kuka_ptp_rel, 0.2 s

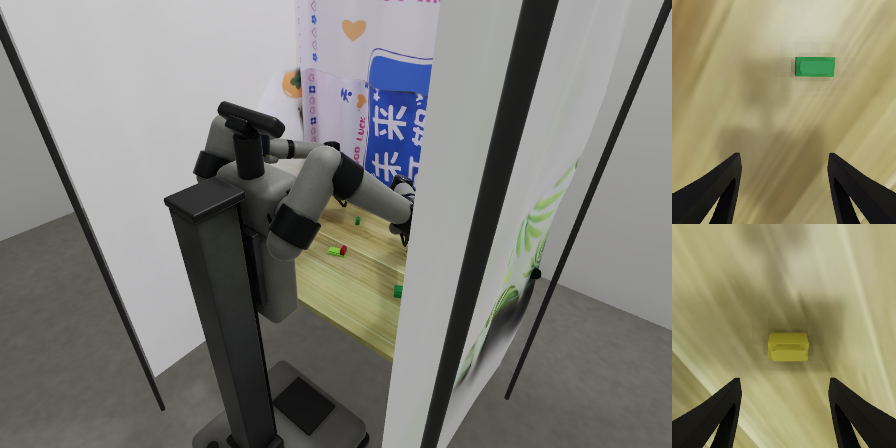R joints -47 22 -54 -78 -16 63 -67, 516 -149 66, -1 0 -100, 90 -43 -1, 55. L joints -52 27 -52 -67 3 48 -56, 561 182 84, 9 -15 -98, -87 -49 -1, 55. Camera -524 -661 912, 64 52 -56, 63 -77 0

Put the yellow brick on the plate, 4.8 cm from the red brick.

R: PTP_REL {A1 0.84, A2 -0.73, A3 0.73, A4 1.33, A5 -0.27, A6 -1.12, A7 0.55}
R: GRIP(55.4)
L: PTP_REL {A1 0.02, A2 0.01, A3 0.03, A4 -0.06, A5 -0.03, A6 0.04, A7 0.02}
L: GRIP(55.9)
